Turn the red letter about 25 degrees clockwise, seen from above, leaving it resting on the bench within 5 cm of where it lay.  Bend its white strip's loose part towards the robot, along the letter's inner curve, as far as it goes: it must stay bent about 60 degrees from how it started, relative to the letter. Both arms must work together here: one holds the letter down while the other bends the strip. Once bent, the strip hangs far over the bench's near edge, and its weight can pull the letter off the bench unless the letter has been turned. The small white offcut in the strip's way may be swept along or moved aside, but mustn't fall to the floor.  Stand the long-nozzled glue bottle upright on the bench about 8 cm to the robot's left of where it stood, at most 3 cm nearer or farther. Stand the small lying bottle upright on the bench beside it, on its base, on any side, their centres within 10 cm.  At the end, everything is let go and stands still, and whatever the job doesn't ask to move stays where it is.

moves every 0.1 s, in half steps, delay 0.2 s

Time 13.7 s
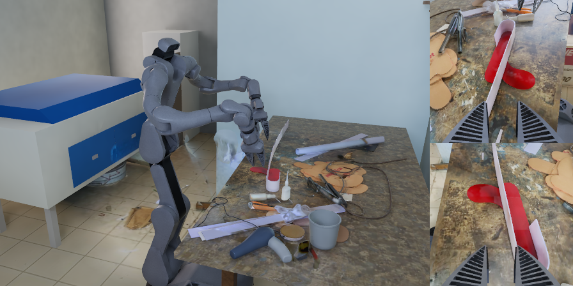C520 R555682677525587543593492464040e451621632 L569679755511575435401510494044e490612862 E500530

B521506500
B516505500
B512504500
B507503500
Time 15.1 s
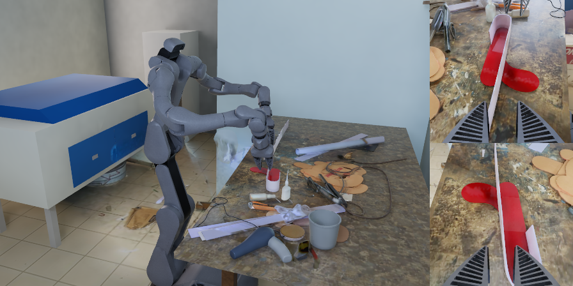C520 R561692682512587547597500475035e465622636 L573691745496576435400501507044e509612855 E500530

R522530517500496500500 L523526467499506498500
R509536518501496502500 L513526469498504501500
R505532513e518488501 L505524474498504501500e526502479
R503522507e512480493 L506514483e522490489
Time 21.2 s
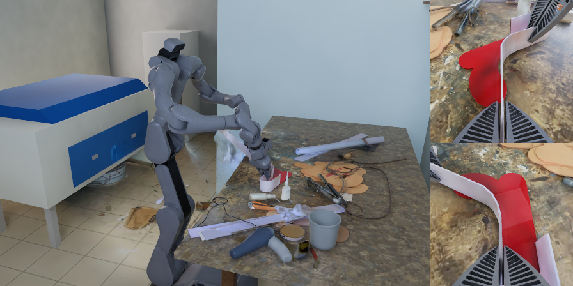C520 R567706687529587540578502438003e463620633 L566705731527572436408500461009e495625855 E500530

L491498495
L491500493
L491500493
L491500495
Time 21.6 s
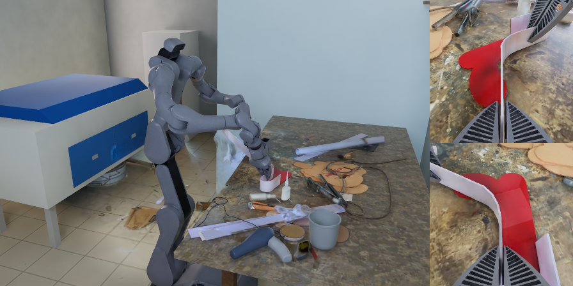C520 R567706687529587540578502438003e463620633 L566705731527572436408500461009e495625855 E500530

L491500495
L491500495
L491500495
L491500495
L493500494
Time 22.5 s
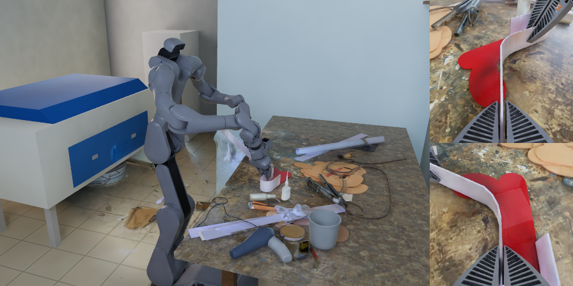C520 R567706687529587540578502438003e463620633 L565705730527572436408500461009e495625855 E500530

L494500496
R500500500500500500523 L494500496498500501521
R500500500500500500523 L496500495498500501521
R499502498500500500516 L502500499500500500511
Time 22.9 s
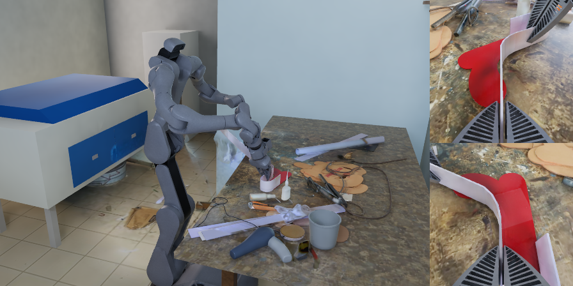C520 R567706687529587540578502438010e463620633 L564705730526572436408499461019e495625855 E500530

L507498501
L508498503
L509500505
L506502504
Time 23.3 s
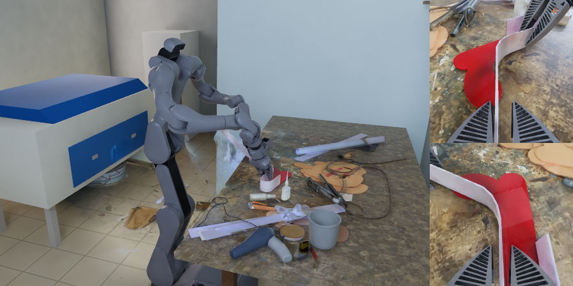C520 R567706687529587540579502438025e462620633 L563705729525572435408498462029e495625855 E500530

R494468491 L506470504
R487436484500498500500 L509438505
R481416464498498501506 L513426480500498496500
R474414452495498504506 L517428452500496496500
R470444441494502507505 L523450433499494496509
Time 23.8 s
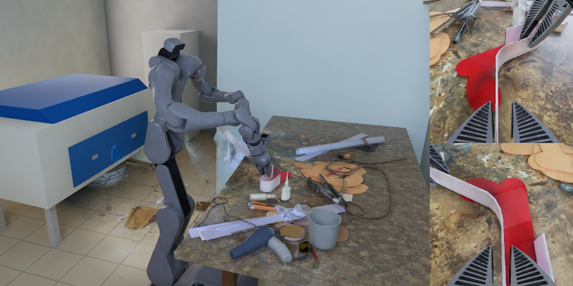C520 R564697685528587540579503439028e461616630 L563696728525572435408498462029e496626853 E500530

R468474437493506509500 L529472428496492495509
R464490437492506512500 L527482429496492495505
R478496461494504507500 L526490462499494496500e529512471
R478496461494504507500 L528490463498494494507e532506472
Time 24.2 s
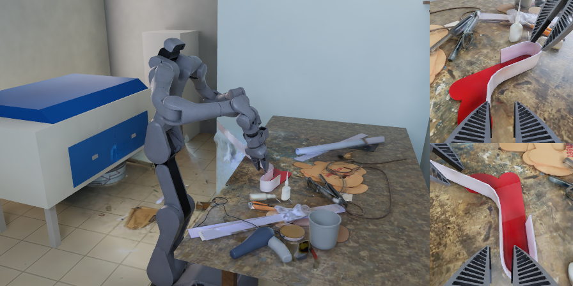C520 R557689673523591536578505438032e458609626 L564690713528570435409498459036e502634844 E500530

R467496449494506511500 L529496449500494494507
R462496438492508512500 L525490432497494497500
R479496459494504507500 L526490462499494496500
R479498463497504508505 L527492461499492496506
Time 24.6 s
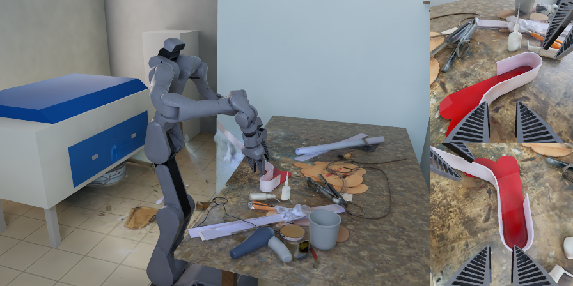C520 R551689664518593531575507435032e456606624 L565689702530569434410498457042e507638835 E500530

R471498455496506510505 L526498447500492496506e531510449
R469496444494506511500 L525494432499492496500e537508442
R482496466496504506500 L528488463499494496500
R490496474497504503500 L525490460497494497507
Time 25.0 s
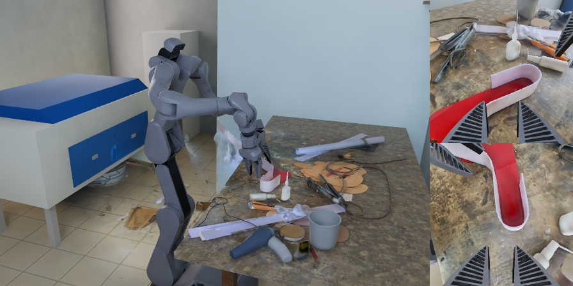C520 R547688658514595529573510433036e455604623 L567689693532568435411499454047e511642827 E500530

R483498473498504505500 L523496444499494496507
R478498468497504508500 L524492430499492496500e529504437
R488498477498504505500 L525490460499494496500e528494467
R498498490 L527488461499494496507
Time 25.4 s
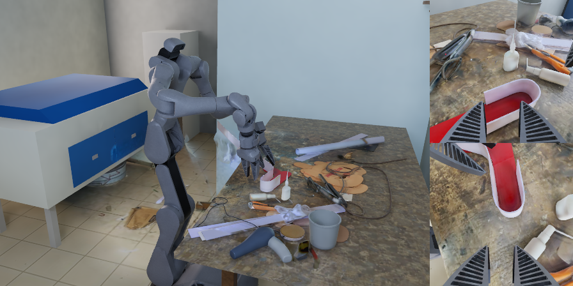C520 R543688651510596526571512431036e454602622 L569688680535567435413499452053e515644816 E500530

L526494447499492496506
L522494431497492497500
L522492459499494496500e522492468
Re500486496 L522494459499494496506e523486467
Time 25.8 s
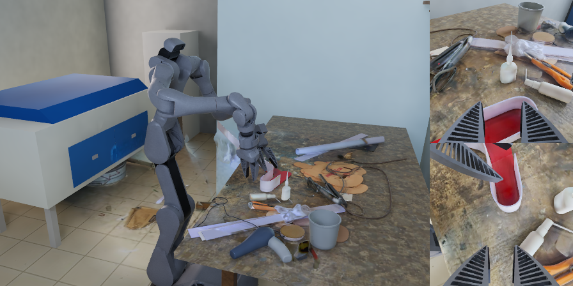C520 R543688650510596526571512430036e454601622 L571687669538565434414498449058e519643806 E500530

Re500484496 L531496449498492494506
R509492496 L527496439499494496500
R506496498 L523494461499494496500
L527502472499496496500
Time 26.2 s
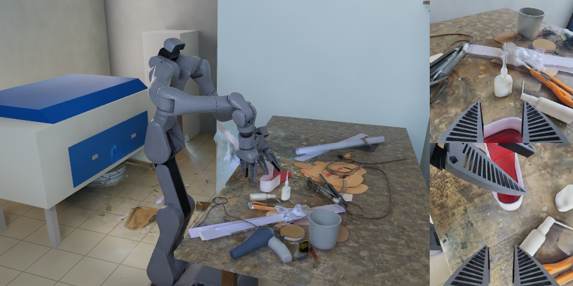C520 R542688650509596526570512430036e454600621 L572687660540564434415498447062e521642799 E500530

L527514476
L529514480
L526512483
L523510488
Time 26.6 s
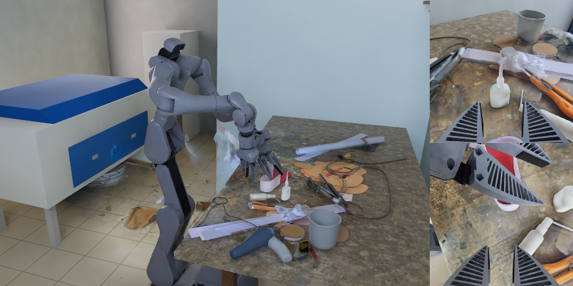C520 R542688650509596526570512430036e454600621 L575688652541563434416498446062e523641792 E500530

L522506491
L520506492
L517504495
Re501488497 L516504498
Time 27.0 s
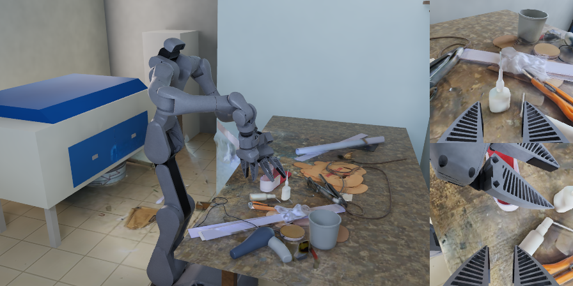C520 R542688650509596526570512430036e454599621 L577690649541563434416498446062e524640790 E500530

Re501486497 L517504495
R509492496 L517506495
R506494498 L516504498501496497500
L514502503
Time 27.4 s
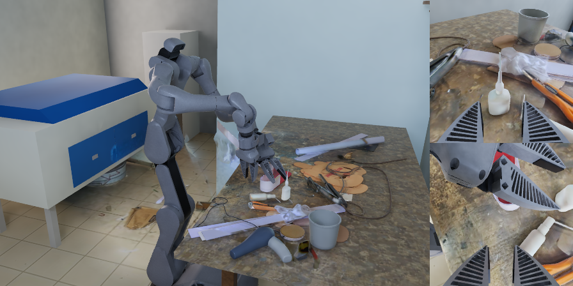C520 R542688650509596526570512430036e454598621 L577691648541563434416498446062e525639788 E500530

L515500505
L513502506
L513502506
L514502507
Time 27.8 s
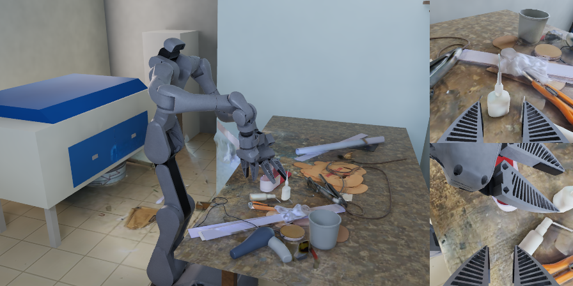C520 R542688650510596526570512430036e454598621 L577691647541563434416498446062e525639787 E500530

L514502507
L514502507
L514502507
L514502507
L510502504
L508502503
L505502502
L504500500
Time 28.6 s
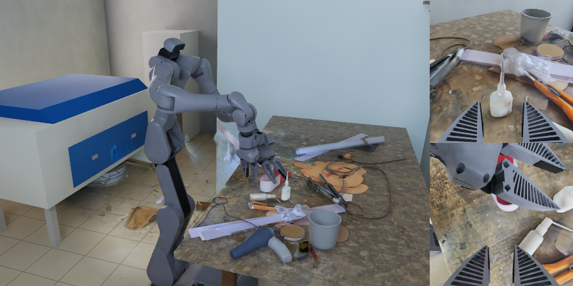C520 R542688650510596526570512430036e454598621 L579691648542563435416499445062e525639787 E500530

L504500500
L504500500
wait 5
L506512493
L511526485
L514532477
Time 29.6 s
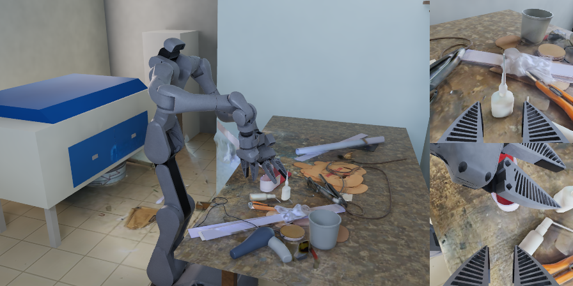C520 R542688650510596526570512430036e454598621 L580692647543563435417500445062e525639786 E500530

L519532471
L517528472
L516522474
L513514478
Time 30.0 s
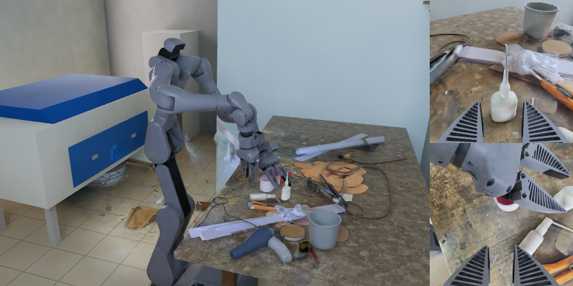C520 R542688650510596526570512430036e454598621 L583699643543563435417500445062e526637782 E500530

L510510481
L504506488
L501504493
L499502496500500500495
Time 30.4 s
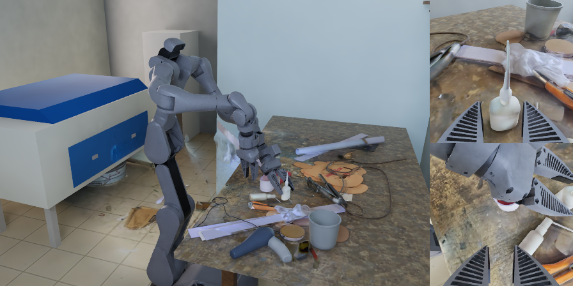C520 R542688650510596526570512430036e454598621 L585702639543563435417500445062e527635778 E500530

L497500499500500500495
L497500499500502500491
L498502501500502500491
L500500500500500500491
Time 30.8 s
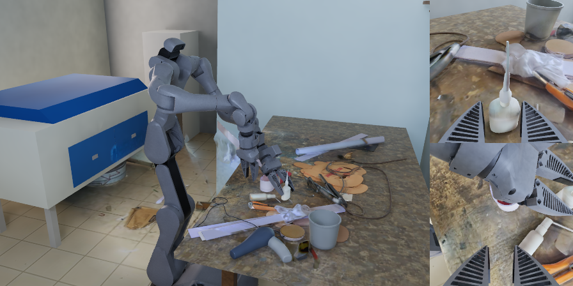C520 R542688650510596526570512430036e454598621 L585702639543563435417500445054e527635778 E500530

L500500500500500500491
L500500500500500500491
L500500500500500500495
L500500500500500500495
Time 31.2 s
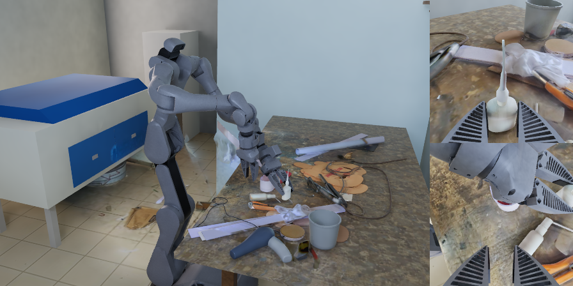C520 R542688650510596526570512430036e454598621 L585702639543563435417500445046e527635778 E500530

R511504496496510501500 L500490500500500500495
R520506492493520503500 L500480500500500500506
R530506490490528506500 L505476517
R532510489488534509500 L512478534
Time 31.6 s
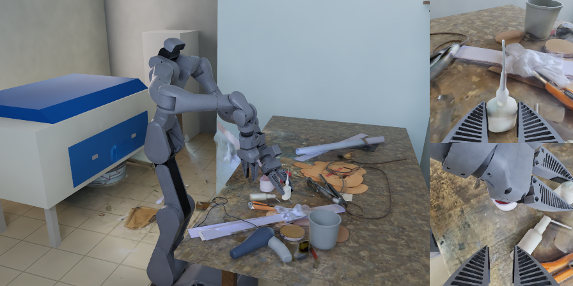C520 R544688649510597523565511425036e458598622 L586700639543563435417500445046e527635779 E500530

R535510490488536509500 L520494555
R529514493489534511500e570464519 L521504563
R525500488491520504500 L511508543
R541484479489520500500 L508508536
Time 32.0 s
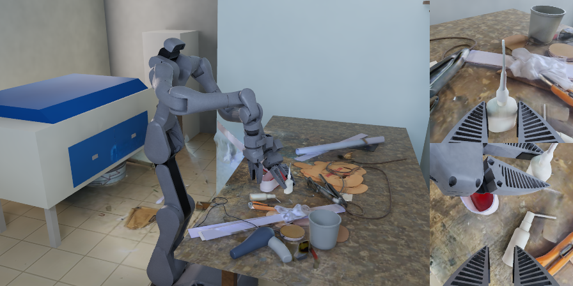C520 R549691648508599515546510412036e467599625 L589696646543562435417500445046e528635784 E500530

R531496486493522505500 L508508536
R536494483493520503500 L511508539
R532498487493520505500 L504514526
R525500488492520507500 L500516517
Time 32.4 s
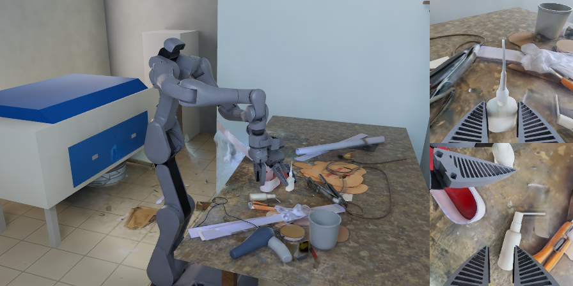C520 R555691645506599508530506405036e478593629 L592697655544563435417500444046e529636792 E500530

R527498491493518505500 L498516512
R525496492494514502500 L499514509
R515500494497510503500 L500512504
R511502496497510503500 L499510503
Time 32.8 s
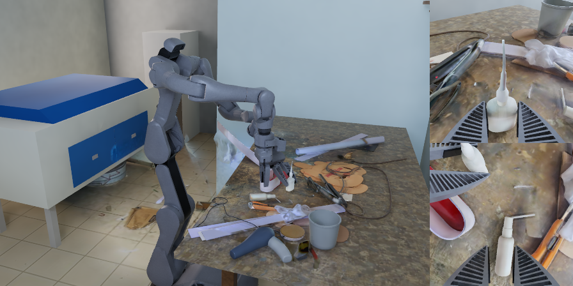C520 R559692644502600504517504402036e486590634 L593700657543563435417500445046e529636794 E500530

R512500497497510503500e524480516 L499510503
R510500494497508503500e524476516 L499508503
R525492497498508501500 L499510503
R517494500 L496508501e491508499
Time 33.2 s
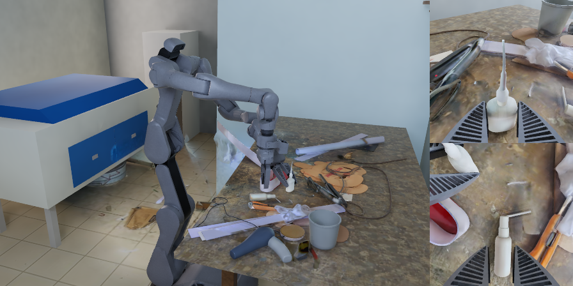C520 R560693642499600502510502401036e490588638 L593701657543563435417500445046e529637795 E500530

R505500502 L496506501e493508499
Re501490497 L494506500
Re499488496 L496504500
R507494501 L496504500
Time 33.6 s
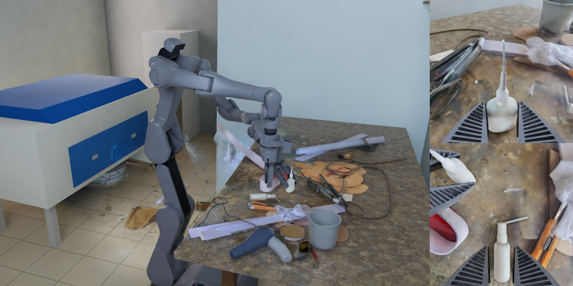C520 R561693642498600502508502400036e492586640 L593701657543563435417500445046e528637794 E500530

R505496502 L496504500
L496504501
L496504501
L498504501
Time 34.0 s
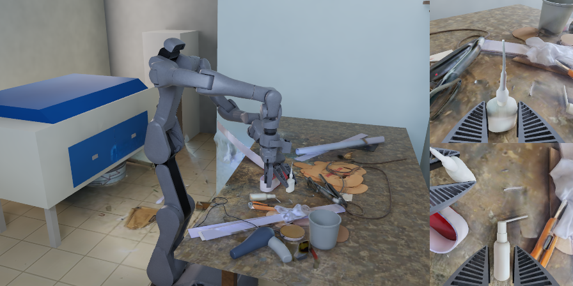C520 R562693642499600502508502400036e493586640 L593702657543563435417500445046e528637794 E500530

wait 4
R507516501 L498500501500500500516
R513532501 L498500501500500500516
R512550504 L501502502500500500510
R510558504 L500500500
R505554507e510514515
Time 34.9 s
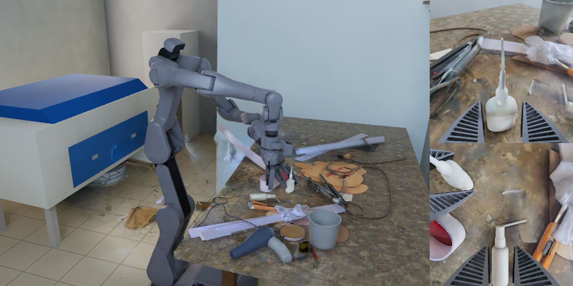C520 R565697641499600502508502400036e494588642 L593702657543563435417500445060e528637794 E500530

R499546507e506508509
R511526506
R505524507
R497520503
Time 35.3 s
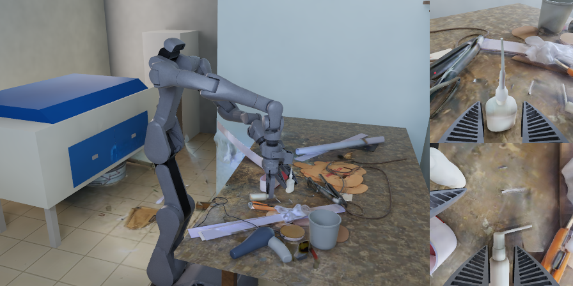C520 R566706642499600502508502400036e496591645 L593702657543563435417500445060e528637794 E500530

R496512501
R496506501500500500495
R496506501500500500495e500492496
R497504503500500500490
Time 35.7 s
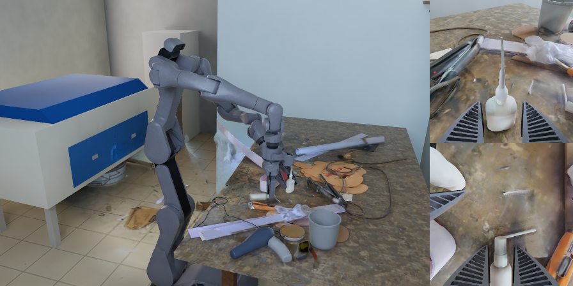C520 R565708642499600501508501400034e496592646 L593702657543563435417500445060e528637794 E500530

R506496504499500498490
R504498505500500500490
R503498503500500500490
R501500504500500500491
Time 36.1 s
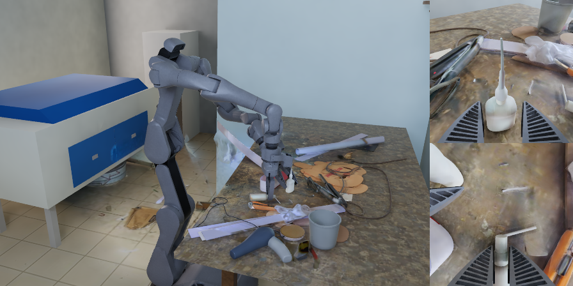C520 R565709642499600501508501400020e496591646 L593702657543563435417500445060e528637794 E500530

R497502503501500502491
R498500505503500501495
R497502503500500500495
R496486500500500500495 L493478514
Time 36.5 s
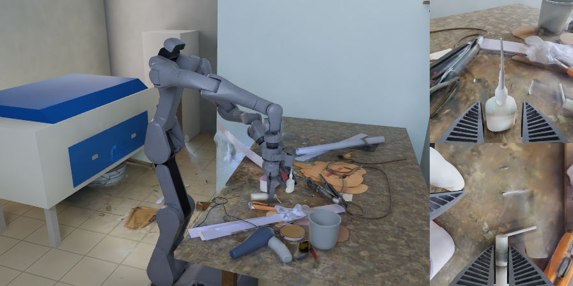C520 R566708642499600502508502400018e496591646 L593702657543563435417500445060e527638795 E500530

R499466503502500499505 L483456526
R506460504503502490500 L480450540
R511464506502502484500 L478454548
R511468500503502481500 L481458549
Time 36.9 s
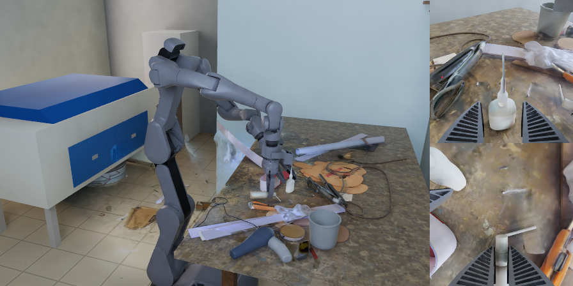C520 R565704643501600501508501400018e493588641 L591694662543562435417500445060e527638799 E500530

R516468502504500473500e428468434 L480464547
R519468505504502466500e407476429 L483464548
R519468503503502464500 L488482530
R519470505505502464500 L492500512
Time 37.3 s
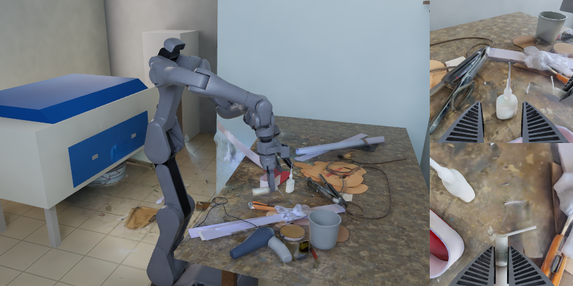C520 R568699643519598502509501400018e480583630 L588684671543562435417500444060e525639806 E500530

R521470504505502464500 L494506502
R519470503505502464500 L496504500
R517474504505502464500 L497502499e512490504
R510482504506504465500 Le513488506
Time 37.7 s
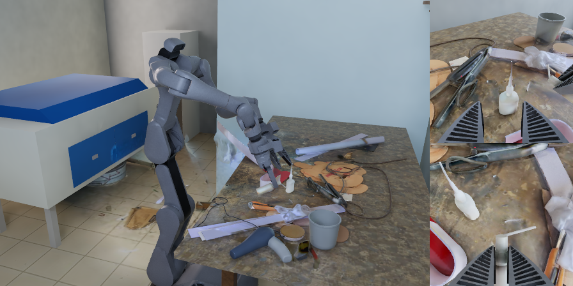C520 R574692644544589505509501400018e461584621 L587684673543562435417500445060e525639809 E500530

R510486504506504465500 L505498502
R510488504504502466500
R509492505504502466500
R509492507506502465500
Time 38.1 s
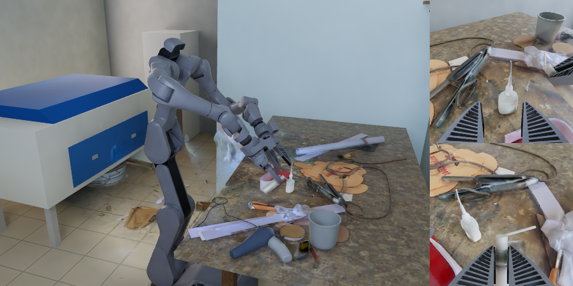C520 R578687645566575506509500400018e446589619 L587684673543563435417500445060e526638809 E500530

R507496508506502467500
R509498505506502467500 Le512490504
R509500505506502465500 Le512488504
R509504505504502466500 L508498503
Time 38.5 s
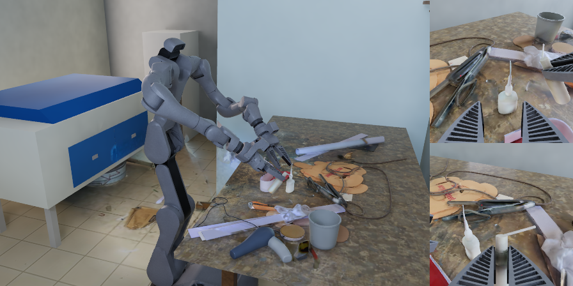C520 R581684646583555507508501400018e437596619 L586684672542563435416499445060e526637810 E500530

R507510508504502468500
R507512508504502468500
R510512509504502466500
R513510510504500466500
